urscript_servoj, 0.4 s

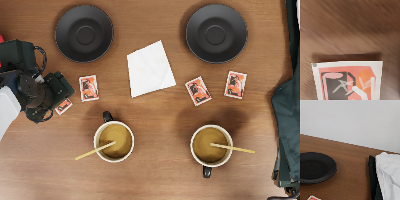R joints 0 2 1 -5 -8 -10, 241 -221 195, 98 15 -9, 16 -97 16, 91. L joints 11 113 66 -42 -3 -29, 334 323 16, 3 4 -100, 66 -75 -1, 77. Camera 265 32 718, 10 7 -99, 1 -100 -6
servoj([0.0053, 0.0342, 0.0257, -0.0817, -0.1344, -0.1742]) # right
rq_move(0) # right
servoj([0.1940, 1.9664, 1.1552, -0.7263, -0.0528, -0.5140]) # left
rq_move(41) # left

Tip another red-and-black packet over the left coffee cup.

servoj([0.1201, 1.8940, 1.1873, -0.7871, -0.0501, -0.4139]) # left
rq_move(39) # left
